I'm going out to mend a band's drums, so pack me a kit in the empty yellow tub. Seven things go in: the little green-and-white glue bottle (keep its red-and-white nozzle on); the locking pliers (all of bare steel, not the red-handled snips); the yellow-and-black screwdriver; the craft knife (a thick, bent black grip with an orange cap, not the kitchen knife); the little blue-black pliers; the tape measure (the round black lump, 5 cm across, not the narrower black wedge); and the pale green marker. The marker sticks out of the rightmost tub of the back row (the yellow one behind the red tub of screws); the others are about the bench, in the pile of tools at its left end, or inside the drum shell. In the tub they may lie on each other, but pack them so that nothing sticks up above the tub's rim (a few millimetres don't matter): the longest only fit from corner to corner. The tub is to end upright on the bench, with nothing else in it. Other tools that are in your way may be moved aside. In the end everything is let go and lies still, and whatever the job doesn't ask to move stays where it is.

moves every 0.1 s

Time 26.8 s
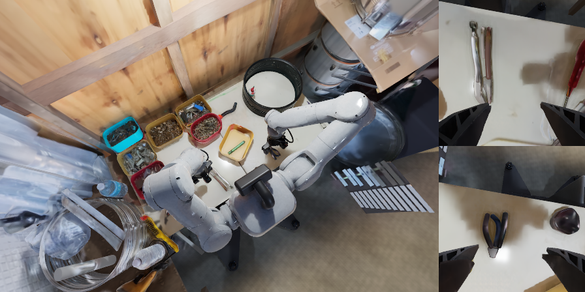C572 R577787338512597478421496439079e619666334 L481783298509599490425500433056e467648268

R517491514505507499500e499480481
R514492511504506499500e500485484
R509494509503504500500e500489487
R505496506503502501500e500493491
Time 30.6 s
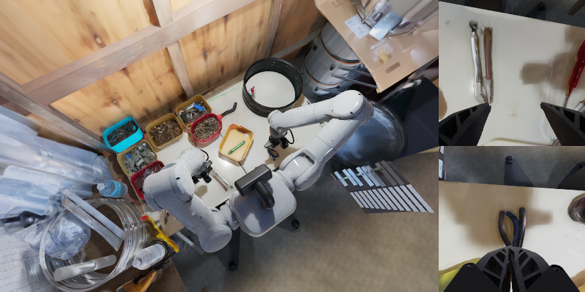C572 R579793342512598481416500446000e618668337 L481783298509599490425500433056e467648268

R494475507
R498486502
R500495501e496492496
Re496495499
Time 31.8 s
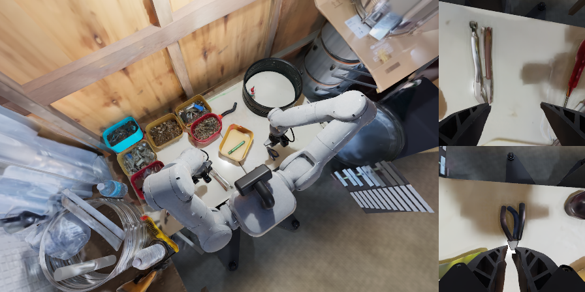C572 R579790343512598484416501445021e617664335 L481783298509599490425500433056e467648268

R507521487500500498540
R507522488500500498532
R505522488500499499518
R505523490500499499507
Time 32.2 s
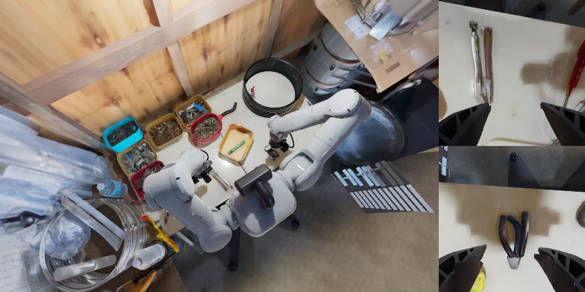C572 R582799339514598485417504445062e617671339 L481783298509599490425500433056e467648268

R504523491
R504523494
R503519497
R502515497
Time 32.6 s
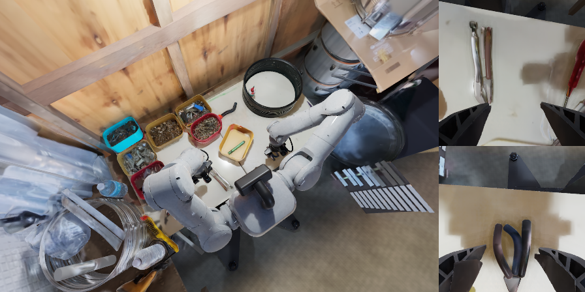C572 R583807337515598485417504444062e618678344 L481783298509599490425500433056e467648268

R502513498
R502513498
R501507500500501500460
R500502501500501500460
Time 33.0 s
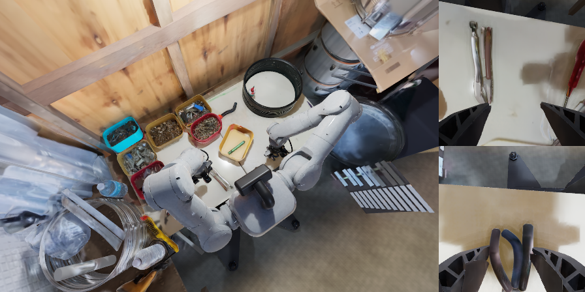C572 R584811336515598484417503445048e619682345 L481783298509599490425500433056e467648268

R500500502500500500460
R500500502500500500460
R499500502500500500460
R499500501
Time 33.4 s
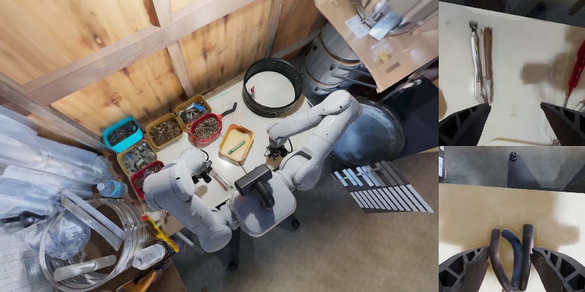C572 R583811336515598484417503445048e618681345 L481783298509599490425500433056e467648268

R498491502
R497483503
R492475508
R488471511
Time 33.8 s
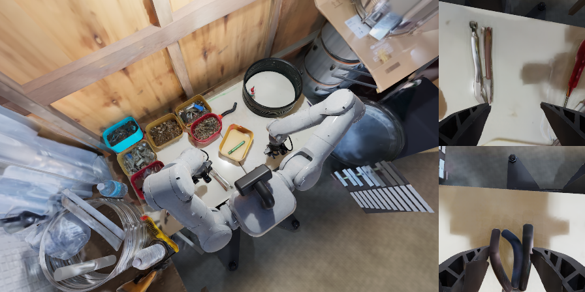C572 R582804338515597483416503445048e617676343 L481783298509599490425500433056e467648268

R485468514
R484466514
R487469512
R490473509
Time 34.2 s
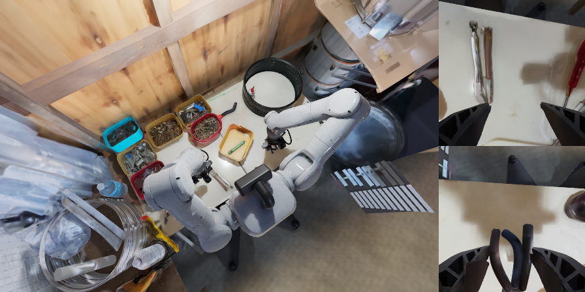C572 R577792342515597483417503445048e615667338 L481783298509599490425500433056e467648268

R494485504
R497495502
hold
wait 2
R494498503501495502490
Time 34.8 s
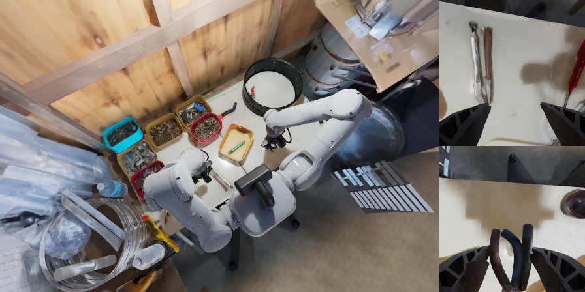C572 R576789343515598485418503443048e615665337 L481783298509599490425500433056e467648268

R489497506502490503490
R484496509502486505490
R481497510502483506490
R480497512503482506490
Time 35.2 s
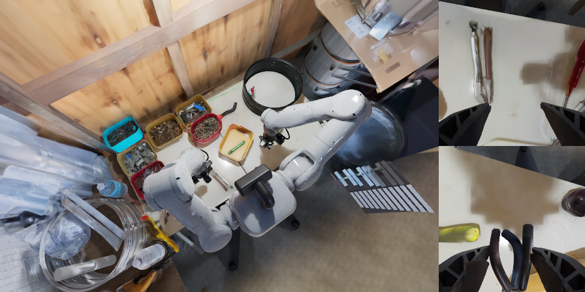C572 R569788347511599491432501426048e617667337 L481783298509599490425500433056e467648268

R479496511503482506490e497500503
R479497511503483506490e493497503
R482497512504482505490
R481497510502482504490
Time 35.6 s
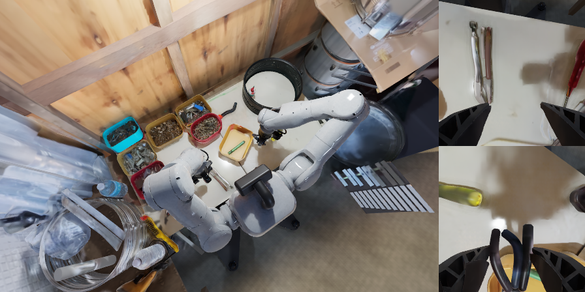C572 R562786351505600498452500412048e616668338 L481783298509599490425500433056e467648268

R479498509500482503490e483494507
R479499510500482502490e472487508
R483499510501481500490
R481499509501481501490
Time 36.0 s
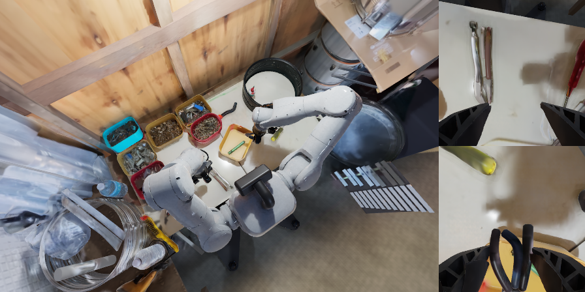C572 R552785355501600499482499402048e608665342 L481783298509599490425500433056e467648268

R480500509500481501490e469488505
R479500509500481501490e463484504
R482500510501481499490
R481501508502481500490
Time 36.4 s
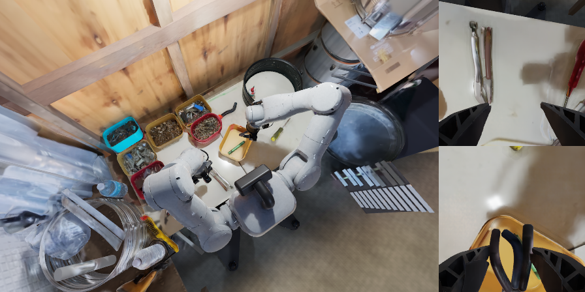C572 R544785359500600500511500401048e596662343 L481783298509599490425500433056e467648268

R481501508503481500490
R483501506506483499490
R484501506509484499490
R485502504509483499490
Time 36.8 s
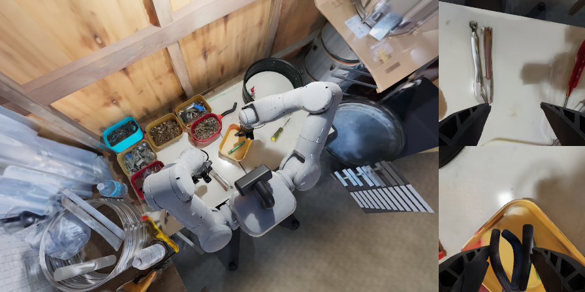C572 R537785362500599510536509407048e588660344 L481783298509599490425500433056e467648268

R485502504509483499490
R486503503510483500490
R486503503510483500490
R488504502509483499490e478497497
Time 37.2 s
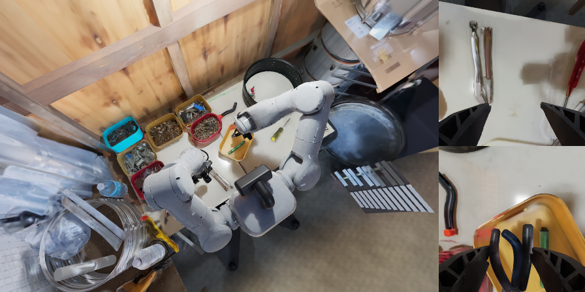C572 R531785364496597524558522421048e581659344 L481783298509599490425500433056e467648268

R488505502509483499490e477498497
R490512502508486498490
R490517502506489499490
R493527501503494499490
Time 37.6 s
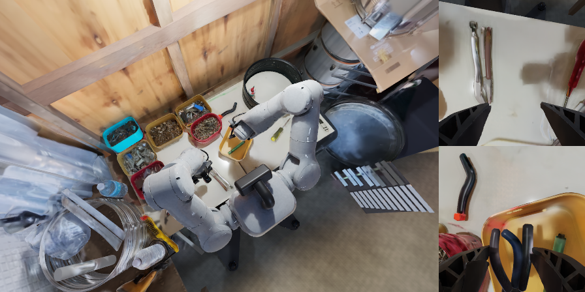C572 R526791366492594534571529436048e572661345 L481783298509599490425500433056e467648268

R497534500
R500529498
R501526498
R500528500
